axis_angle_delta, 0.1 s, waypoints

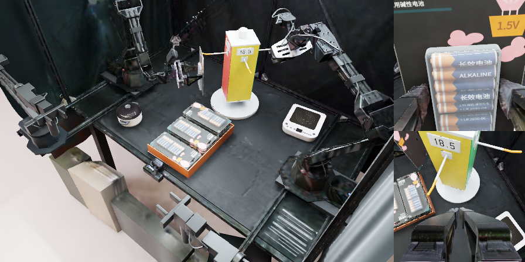R 131 -187 356, 23 55 -80, 92 -40 -1, 0. L 68 121 198, 76 -66 -1, -65 -76 -3, 50. Camera -758 -557 963, 53 44 -73, 64 -77 0

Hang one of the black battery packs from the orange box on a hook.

right position: 0.0 0.0 -0.1; rotation: -0.60 0.20 -0.77 0.6
left position: 0.8 -1.3 -0.1; rotation: 0.18 0.86 -0.48 1.1; gripper: 3.6
